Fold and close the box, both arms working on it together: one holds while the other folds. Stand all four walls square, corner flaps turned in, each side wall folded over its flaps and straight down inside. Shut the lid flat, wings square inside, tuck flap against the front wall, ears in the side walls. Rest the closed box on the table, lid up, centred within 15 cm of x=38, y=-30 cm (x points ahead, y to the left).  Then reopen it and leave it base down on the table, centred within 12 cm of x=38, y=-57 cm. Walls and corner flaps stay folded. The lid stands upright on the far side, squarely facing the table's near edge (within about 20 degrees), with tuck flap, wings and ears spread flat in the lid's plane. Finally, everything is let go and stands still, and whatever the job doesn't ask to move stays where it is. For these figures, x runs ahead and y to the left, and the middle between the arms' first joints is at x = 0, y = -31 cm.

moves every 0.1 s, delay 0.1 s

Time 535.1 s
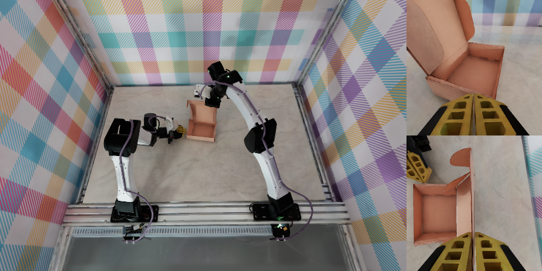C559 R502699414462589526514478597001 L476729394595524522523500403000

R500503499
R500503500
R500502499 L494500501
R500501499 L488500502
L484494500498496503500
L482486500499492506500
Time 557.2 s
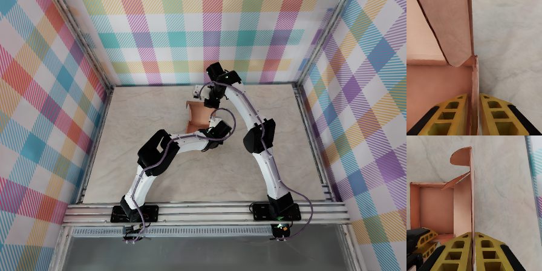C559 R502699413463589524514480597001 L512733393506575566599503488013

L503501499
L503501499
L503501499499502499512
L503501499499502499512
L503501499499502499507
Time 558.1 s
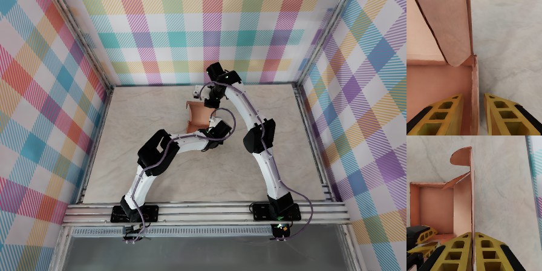C559 R502699413463590524513479597001 L512733393507575566599502487024

L498485495504503499500
L496476492510503498500
L495465489517502497500
L497460494522501495500
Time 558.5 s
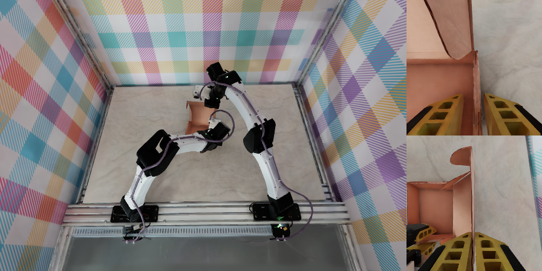C559 R502699413463590524513479597001 L511734391509573567599503485024

L500460502526499495500
L500462510528498494500
L500462512529497494500
L499460513530497494500
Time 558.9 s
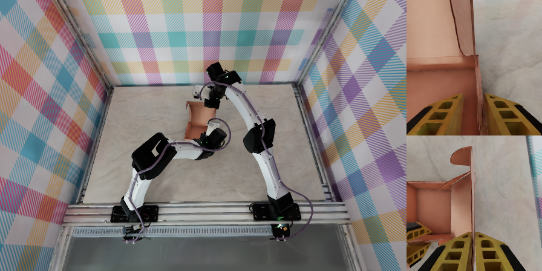C559 R502699413462590524513480597001 L510731390513561579598503482024

L499459513530496493500
L498462512530496493500
L498468510529496494500
L499479509522497496500
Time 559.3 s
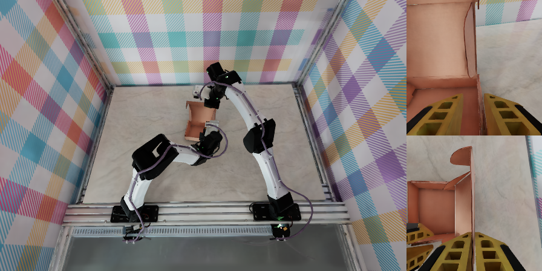C559 R502699413462589524513480597001 L510722395515535593599502483024

L500487507515498497500
L501489506510498497500
L501491505507498497500
L500495507505498498500
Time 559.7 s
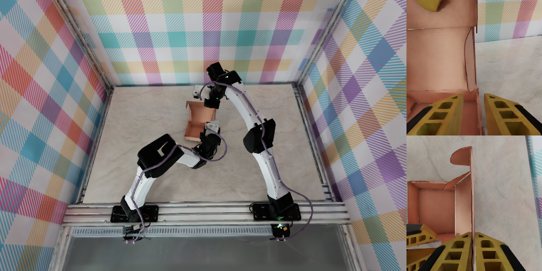C559 R502699413462589524513480597001 L511720396516525596598503483024

L500496508505498498500
L500495507504498498500
L501492506504498498500
L502490504503498497500
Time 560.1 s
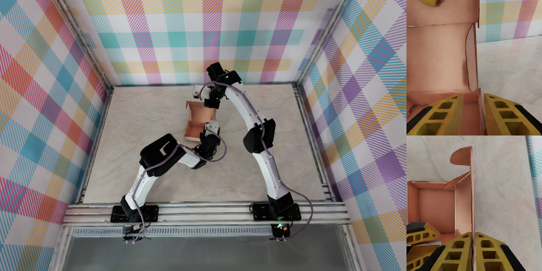C559 R502699413462589524513480597001 L510722397516523596598504483024

L502490504503498497500
L502491503503498497500
L502491503503498497500
L501493502502499498500
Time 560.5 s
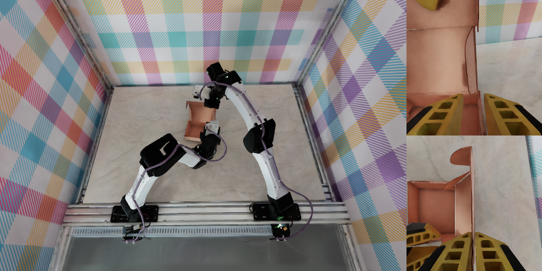C559 R502699413462589524513480597001 L510721398516522596599503483024

L500496501
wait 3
L501501502
L502501505
L503502507
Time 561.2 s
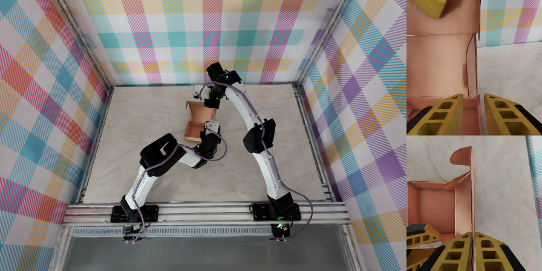C559 R502699413462589524513480597001 L511719399515520597599502484024

L503503508
L504504505
L505505503
L505505501
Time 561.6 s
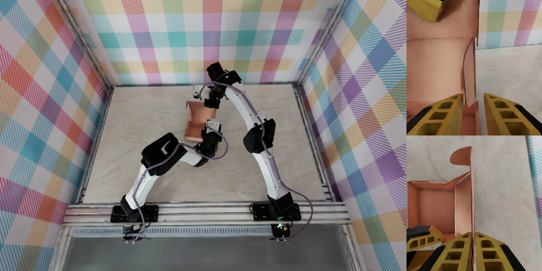C559 R502699413462589524513480597001 L512719401514519597599501485024

L505506499
L505506498
L505507497
L504507497498501502500
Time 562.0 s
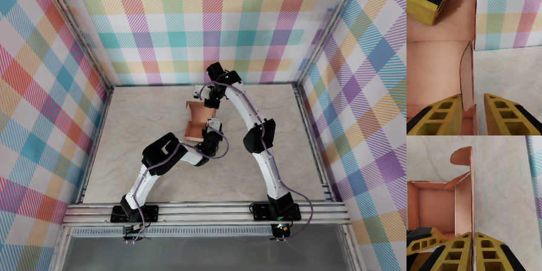C559 R502699413462589524513480597001 L513718402515518597599500485024

L503508497498501502500
L502508497498501503500
L503508497498501502500
L503507497498501502500
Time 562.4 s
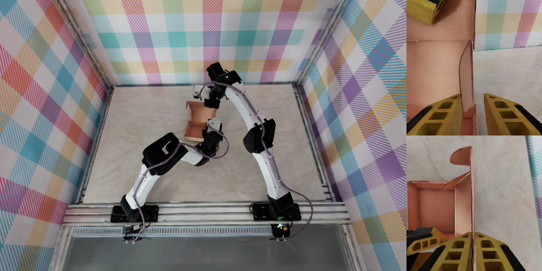C559 R502699413462589524513480597001 L513718402514518597599500485024

L502506498498500502500
L502505498
L502503498
L502503498
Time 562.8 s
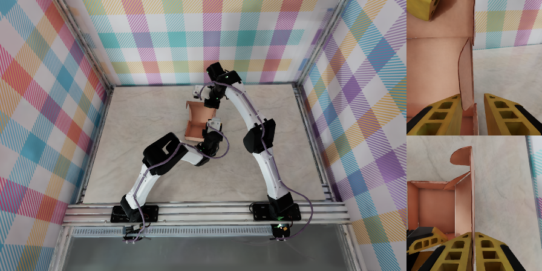C559 R502699413462589524513480597001 L513719402514519597599502486024

L501502498
L501501498
hold
hold
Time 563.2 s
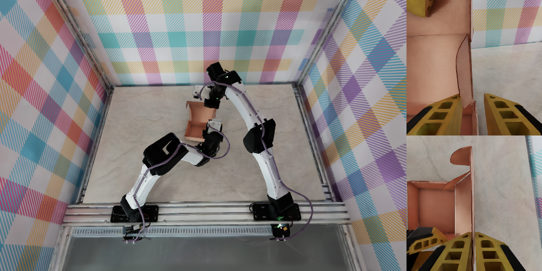C559 R502699413462589524513480597001 L513720401514520597599503485024

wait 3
L501500500
L502500500
L502500500
L503499500
L504500500
L504500500
L503501500
L502501500
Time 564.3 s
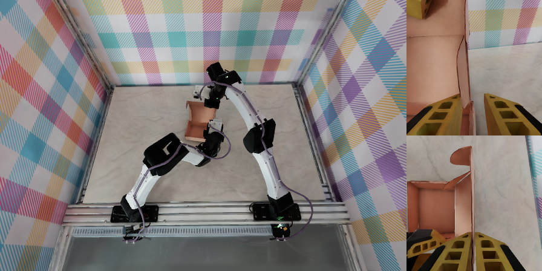C559 R502699413462589524513480597001 L514720401514520597599502485024

hold
hold
hold
hold
hold
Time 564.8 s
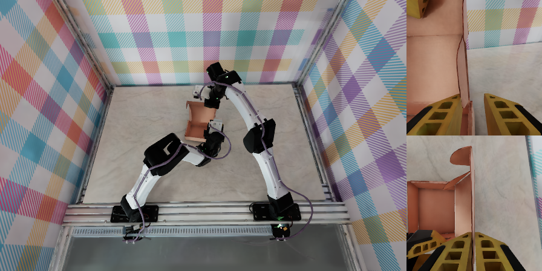C559 R502699413462589524513480597001 L515720401514520597599502485024

L498499498
L495498495
L494497490
L492496484
L491495479
L491488479
L483480474497500497508
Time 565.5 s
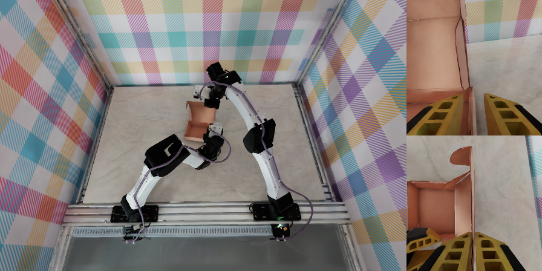C559 R502699413462589524513480597001 L514725396514523596599506484024

L475475470493500497508
L476476475493499497505
L475483473490499498505
L472496468486500501505
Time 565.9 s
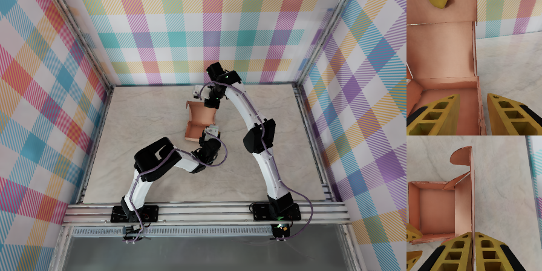C559 R502699413462589524513480597001 L509719389514528595599503484033

L473503470487501503500
L472505472488501502505
L470510473489501501505
L466515471488502501508
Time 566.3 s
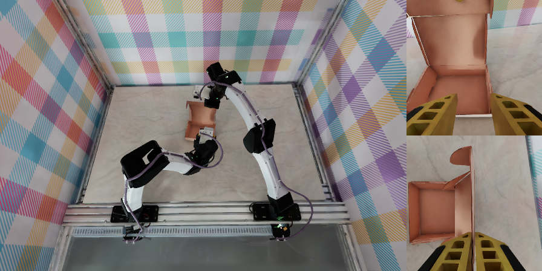C559 R502699413462589524513480597001 L501720381512540591599503486041

L469513473489502500506
L476507478492502499500
L481508487495501499500
L484509493497501499500
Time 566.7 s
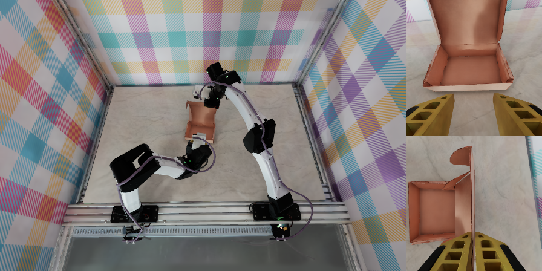C559 R502699413462589524513480597001 L494724375512547587599504485046

L487510497
L490506499499501498500
L491505501500501497500
L490507502
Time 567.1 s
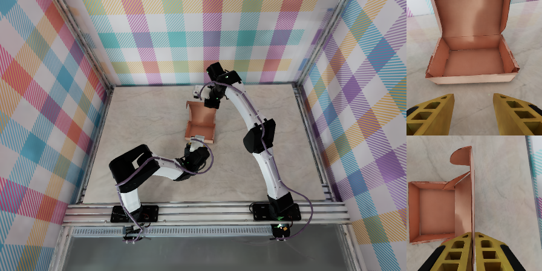C559 R502699413462589524513480597001 L492727373512549586599504484046

L489510502
L489511502
L489511502
L490508501
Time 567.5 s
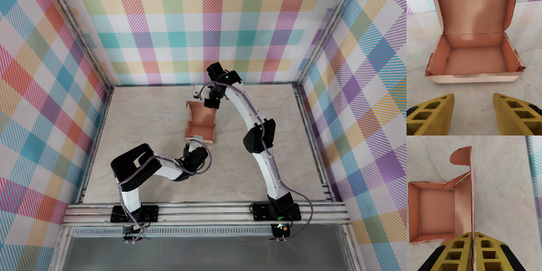C559 R502699413462589524513480597001 L491729374512549586599502484046

L491505501
L492503500
L493502500
L492503500
